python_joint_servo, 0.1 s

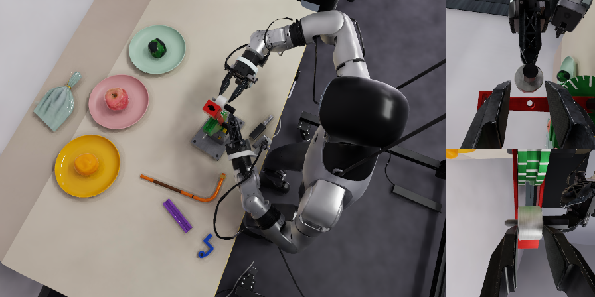R joints -80 -73 90 4 -92 20 -52, 302 -54 187, 17 97 -20, -99 17 -1, 24. L joints -8 22 -10 -28 51 -28 -18, 263 -2 183, 59 -80 15, -1 -19 -98, 33. Camera 153 304 972, 12 -27 -96, -91 -40 0
right.servo_j([-1.401, -1.278, 1.564, 0.073, -1.609, 0.352, -0.900])
right.gripper.move(0.024)
left.servo_j([-0.139, 0.376, -0.178, -0.493, 0.887, -0.480, -0.309])
left.gripper.move(0.033)

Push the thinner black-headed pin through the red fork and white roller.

right.gripper.move(0.000)
left.servo_j([-0.183, 0.348, -0.210, -0.469, 0.914, -0.450, -0.332])
